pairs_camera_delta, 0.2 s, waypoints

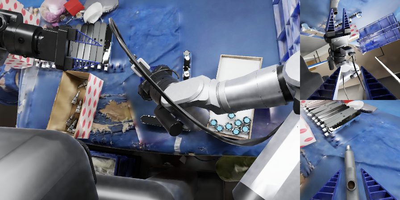R -13 -95 736, -39 -42 82, 69 -72 -4, 45. L -147 -128 583, 98 16 15, 19 -96 -21, 47. Camera 707, -29 -21 -93

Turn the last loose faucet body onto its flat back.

R: position x=-2 y=+3 z=-34 rotation rx=+0.1 ry=+0.0 rz=-0.3 grip=+1 | L: rotation rx=+0.0 ry=+0.0 rz=+0.1 grip=+1
